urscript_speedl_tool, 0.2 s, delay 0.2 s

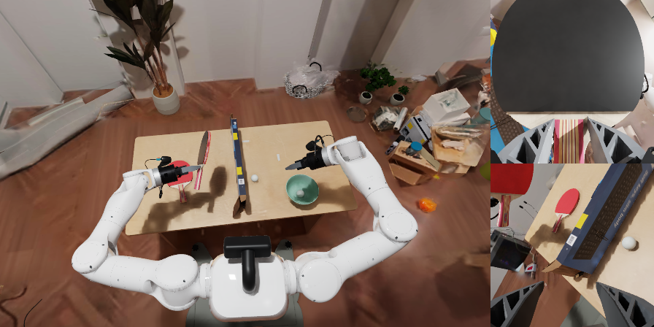R 203 982 537, -80 60 4, 52 64 56, 50. L -195 987 545, 90 17 39, 34 -83 -43, 27. Camera 1301, 1 87 50, 100 -1 0

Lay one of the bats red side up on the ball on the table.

speedl(in_tool([0.030, -0.114, -0.070, 0.14, 0.08, 0.22]), a=5) # right
rq_move(100) # right
speedl(in_tool([-0.041, 0.074, 0.105, -0.33, 0.21, -0.19]), a=5) # left
rq_move(255) # left
